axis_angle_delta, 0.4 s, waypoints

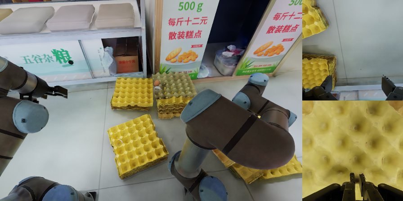R 372 -623 179, -5 -18 -98, 40 90 -18, 11. L 379 360 428, 47 -1 -88, 0 100 -1, 87. Camera -110 -49 920, 67 -3 -74, -5 -100 0

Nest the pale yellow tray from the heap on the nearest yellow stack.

right position: -0.2 0.9 4.8; gripper: 0.0
